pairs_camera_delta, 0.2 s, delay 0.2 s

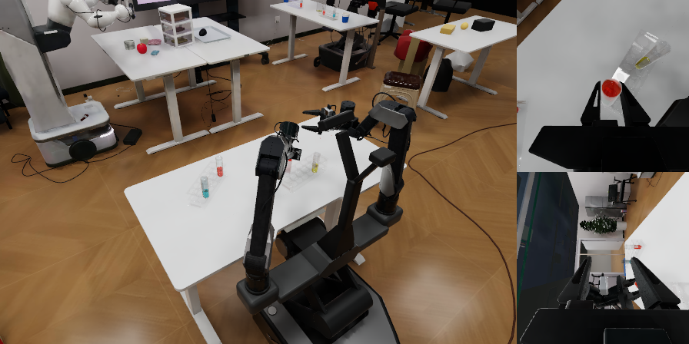R 203 -226 1434, -97 -15 19, 0 78 63, 63. L 134 -70 1419, 19 12 97, 96 20 -21, 28. Camera 995, 0 -77 -64

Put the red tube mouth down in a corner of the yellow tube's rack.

R: position x=+0 y=+0 z=+0 rotation rx=-0.1 ry=+0.0 rz=-0.1 grip=+1 | L: position x=+1 y=+3 z=+2 rotation rx=+4.4 ry=+0.8 rz=-0.6 grip=-28
